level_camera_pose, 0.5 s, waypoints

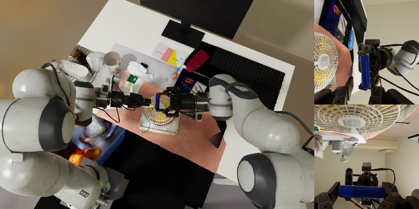R 1 932 341, -98 18 4, -5 0 -100, 76. L -42 921 335, 98 21 -4, 21 -98 -1, 34. Camera 1102, 0 94 33, 100 0 0
R500733335402518504495500400076 L489730334598521496521402499034

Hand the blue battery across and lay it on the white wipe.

R500733336402518504496500400038 L489730333598521495521402499034
